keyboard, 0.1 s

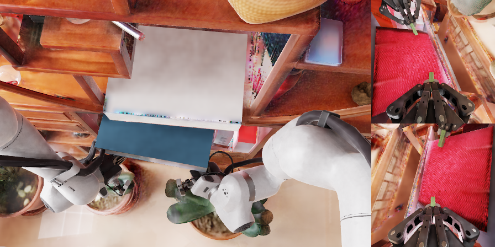R 15 1220 262, -45 41 80, -21 -91 35, 0. L -175 1227 265, 66 42 62, -30 91 -29, 0. Camera 1291, 0 96 27, 100 0 0

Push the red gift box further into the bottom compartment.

-
